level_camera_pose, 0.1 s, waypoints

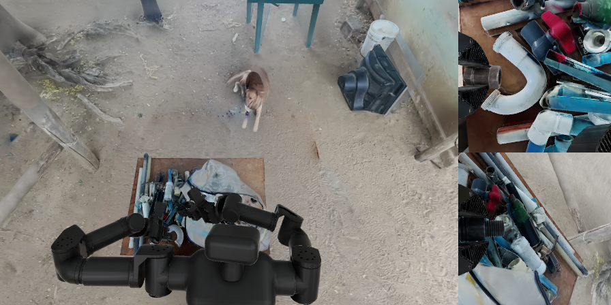R -252 1332 438, -71 63 31, 59 28 76, 30. L -320 1382 294, 5 100 2, 100 -5 -5, 24. Camera 1465, -1 87 50, 100 1 0
R437833360429563531559528576030 L420845324505600502600495495024

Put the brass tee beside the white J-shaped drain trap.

R434841358429563531560531574000 L420853321505600501600495495000
